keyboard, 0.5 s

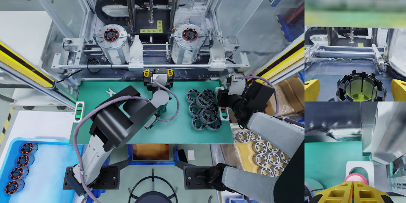R 316 577 254, -4 70 71, 100 6 1, 0. L 28 542 345, -2 -2 100, 100 -4 2, 80. Camera 591, 0 94 34, 100 0 0

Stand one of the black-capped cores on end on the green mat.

L> f1
